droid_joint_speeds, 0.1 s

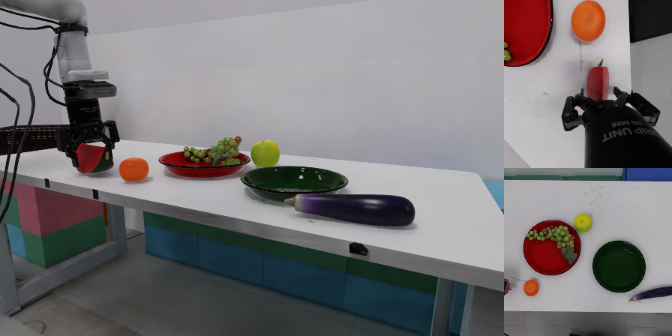R joints 97 37 104 -128 -56 -75 -36, 258 287 27, 7 2 -100, -96 -26 -7, 83. Camera 99 -639 203, 57 79 -22, 81 -59 0

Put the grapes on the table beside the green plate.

[0.26, 0.15, 0.15, 0.30, 0.44, -0.40, -0.25, 0.00]
